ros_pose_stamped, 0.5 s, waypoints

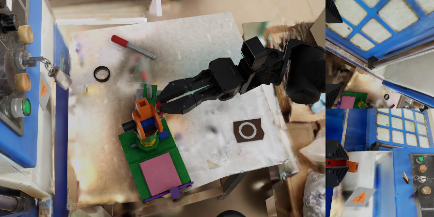R 399 -201 234, 36 93 1, 93 -36 -2, 13. L 265 234 528, 54 -9 -84, -16 -99 0, 108. Camera 169 35 1039, 26 -26 -93, -71 -71 0
right_pose: {position: {x: 0.3994, y: -0.2015, z: 0.2345}, orientation: {x: -0.585, y: -0.390, z: -0.581, w: 0.409}}
right_gripper: {position: 0.0135}
left_pose: {position: {x: 0.2653, y: 0.2339, z: 0.5277}, orientation: {x: 0.956, y: -0.077, z: 0.282, w: 0.024}}
left_gripper: {position: 0.1077}

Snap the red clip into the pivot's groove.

right_pose: {position: {x: 0.3979, y: -0.2009, z: 0.2269}, orientation: {x: -0.585, y: -0.391, z: -0.580, w: 0.410}}
right_gripper: {position: 0.0000}
left_gripper: {position: 0.1078}
